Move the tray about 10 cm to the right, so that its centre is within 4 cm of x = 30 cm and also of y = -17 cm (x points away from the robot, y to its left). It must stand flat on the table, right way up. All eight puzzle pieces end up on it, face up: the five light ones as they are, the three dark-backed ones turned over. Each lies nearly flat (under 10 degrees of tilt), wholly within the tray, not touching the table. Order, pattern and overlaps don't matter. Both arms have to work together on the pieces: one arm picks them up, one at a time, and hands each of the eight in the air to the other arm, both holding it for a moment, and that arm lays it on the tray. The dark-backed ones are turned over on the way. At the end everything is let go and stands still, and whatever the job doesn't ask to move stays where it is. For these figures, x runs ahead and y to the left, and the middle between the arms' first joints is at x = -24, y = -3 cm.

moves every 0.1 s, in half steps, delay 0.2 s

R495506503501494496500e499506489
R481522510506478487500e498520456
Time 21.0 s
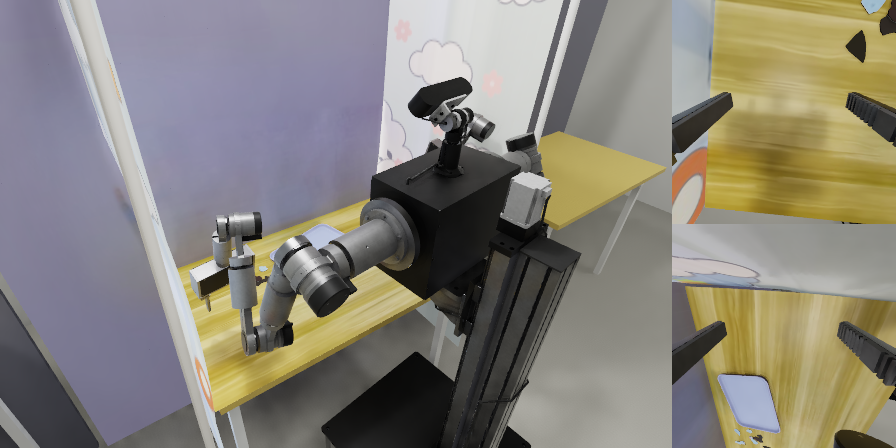C535 R588691571485596522560527425092e570673528 L422712453483596522575499566092e453696405

R453536512513460479500e498532419
R415544506516448482500e501536395
R388546496515446492500e504528390
R387538482511456502500e507518406
R420526479505472504500e505508439
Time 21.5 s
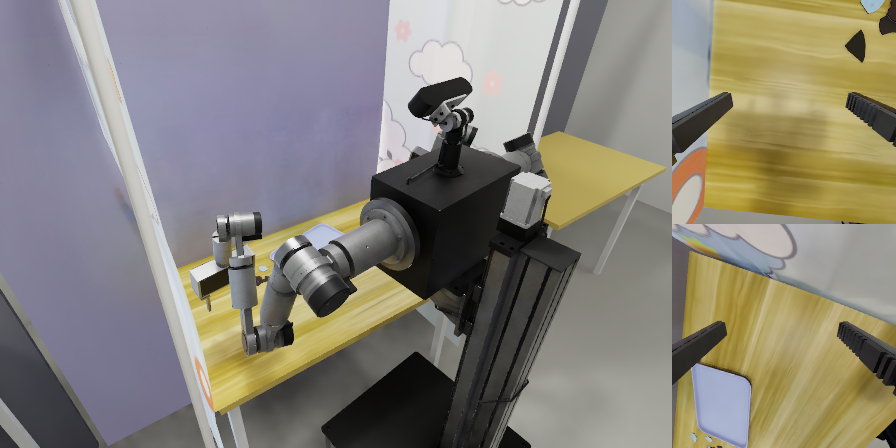C535 R571698574486594530585527455092e570678514 L422712453483596522575499566092e453696405

R468514488500488500500e502502476
R495506496
R503504500
hold
hold
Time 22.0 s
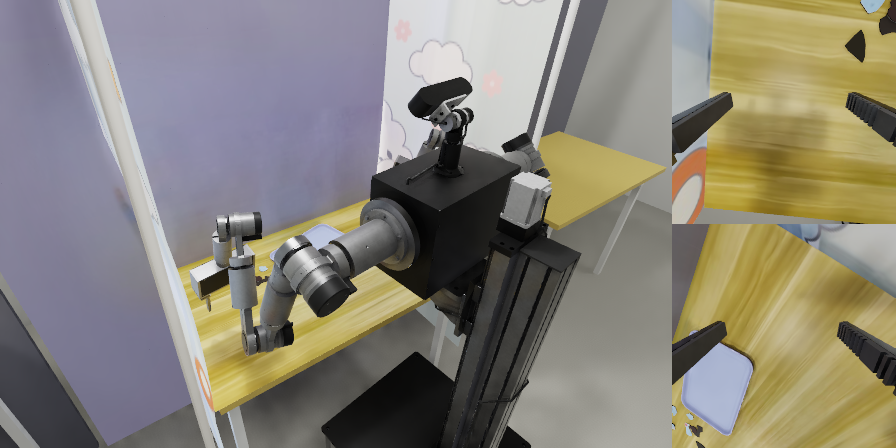C535 R560702571480593530590529467092e571680503 L422712453483596522575499566092e453696405

hold
R495502506501496498500e502502501
R476504522508482494500e504504501
R450510536516466490500e507508501
R426516547521452484500e512514505
R403524546524440481500e513514509
R382536536524434484500e515516507
R373548522523432485500e518518507
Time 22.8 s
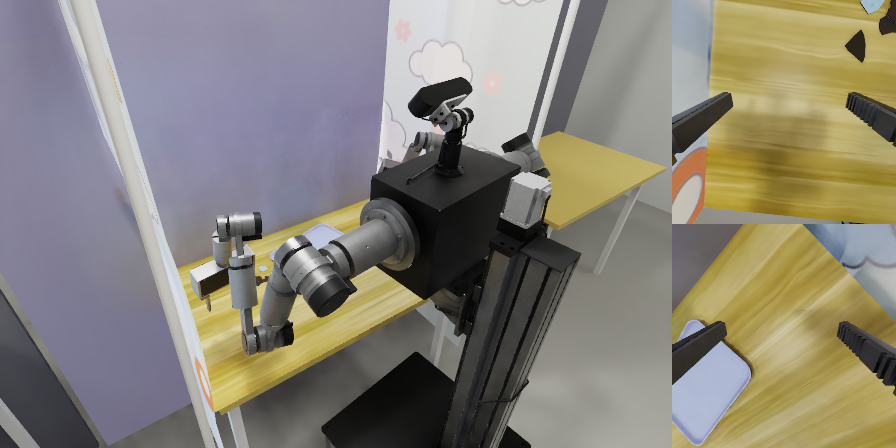C535 R547704579479591536597523499092e573682503 L422712453483596522575499566092e453696405

R370560504520432486500e518518507
R378570485518438489500e516516506
R393572474512446492500e516516506
R417568468508456494500e512512508
R441556470504466495500e510510503
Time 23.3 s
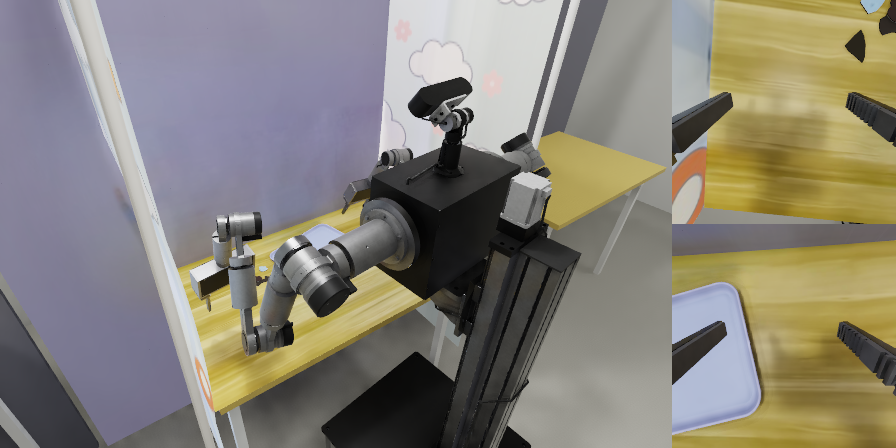C535 R513718581466586537580506559092e577686505 L422712453483596522575499566092e453696405

R467534483503480497500e505504504
R490512494e502502501
R498504499
hold
hold
